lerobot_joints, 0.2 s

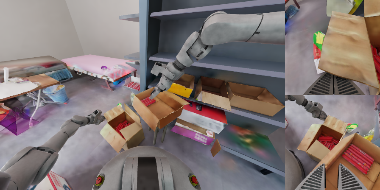R joints 68 -54 -104 -119 86 -59 17, 500 -39 653, 25 42 -87, 94 -32 12, 29. L joints 32 35 13 -49 1 3 -34, 655 411 254, 70 -22 -68, -53 -80 -29, 0. Base. Camera 38 24 987, 81 0 -58, 0 -100 0
{"right_j1.pos": 67.9, "right_j2.pos": -54.3, "right_j3.pos": -104.1, "right_j4.pos": -118.8, "right_j5.pos": 86.0, "right_j6.pos": -59.4, "right_j7.pos": 17.4, "right_grip.pos": 24, "left_j1.pos": 32.0, "left_j2.pos": 35.3, "left_j3.pos": 12.6, "left_j4.pos": -49.4, "left_j5.pos": 1.4, "left_j6.pos": 2.9, "left_j7.pos": -34.2, "left_grip.pos": 0, "forward.pos": 0.0, "left.pos": 0.0, "turn_left.pos": 0.0}

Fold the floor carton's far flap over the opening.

{"right_j1.pos": 67.9, "right_j2.pos": -54.3, "right_j3.pos": -104.1, "right_j4.pos": -118.8, "right_j5.pos": 86.0, "right_j6.pos": -59.4, "right_j7.pos": 17.4, "right_grip.pos": 25, "left_j1.pos": 39.6, "left_j2.pos": 39.3, "left_j3.pos": 8.3, "left_j4.pos": -68.4, "left_j5.pos": -1.1, "left_j6.pos": 15.0, "left_j7.pos": -35.1, "left_grip.pos": 0, "forward.pos": 0.0, "left.pos": 0.0, "turn_left.pos": 0.0}
